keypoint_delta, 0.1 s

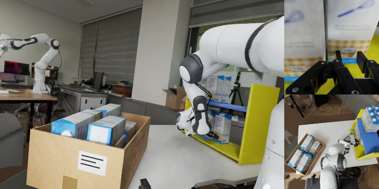R 538 294 1006, 88 34 33, 35 0 -93, 33. Camera 359, 1 7 100, 99 -12 0

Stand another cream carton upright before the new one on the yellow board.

R459491483500499504503499495
